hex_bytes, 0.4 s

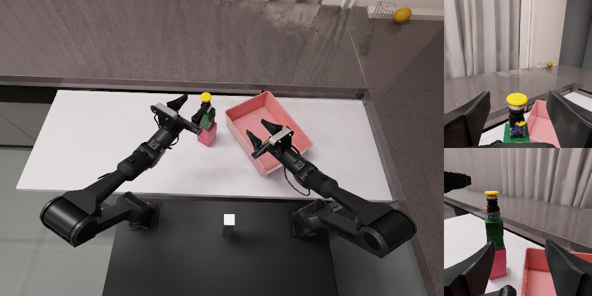R 133 681 425, -63 3 77, 77 -2 63, 61. L -75 611 470, 56 -6 82, 83 0 -56, 69. Camera 933, 2 89 45, 100 -2 0

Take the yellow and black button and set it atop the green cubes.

done
